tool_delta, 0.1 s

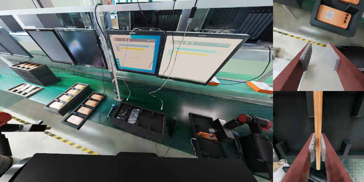R 627 716 220, 0 100 1, 30 -1 95, 9. L -736 640 249, 0 94 35, 100 0 0, 30. Base. Head 0 41. Camera 789, 0 68 73, 100 1 0

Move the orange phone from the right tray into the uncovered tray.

R500500500500500500491 L500500500500500500501 B500500500
